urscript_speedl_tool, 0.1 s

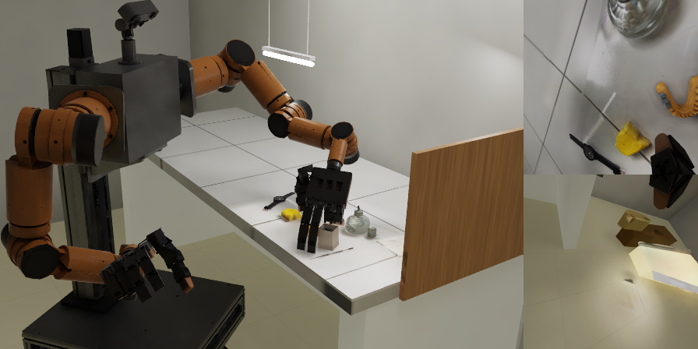R -207 735 1211, 72 64 -27, 35 0 94, 150, tips -94 -46 167, -184 -207 115, -160 -231 111, -37 -90 42, -19 -109 35. L 156 804 1778, -16 84 51, 35 53 -77, 150, tips -95 48 166, -181 206 116, -157 228 109, -37 91 43, -18 109 36. Camera 854, 0 34 94, 100 0 0

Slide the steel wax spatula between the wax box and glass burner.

speedl(in_tool([0.000, 0.000, 0.000, 0.00, 0.00, 0.00]), a=5) # right
rq_move(0) # right
set_thumb([0.000, 0.000, 0.000]) # right
set_index([0.000, 0.000, 0.000]) # right
set_middle([0.000, 0.000, 0.000]) # right
set_ring([0.000, 0.000, 0.000]) # right
set_little([0.000, 0.000, 0.000]) # right
speedl(in_tool([0.000, 0.007, 0.014, 0.00, 0.00, 0.00]), a=5) # left
rq_move(2) # left
set_thumb([0.000, 0.000, 0.000]) # left
set_index([0.000, 0.000, 0.000]) # left
set_middle([0.000, 0.000, 0.000]) # left
set_ring([0.000, 0.000, 0.000]) # left
set_little([0.000, 0.000, 0.000]) # left
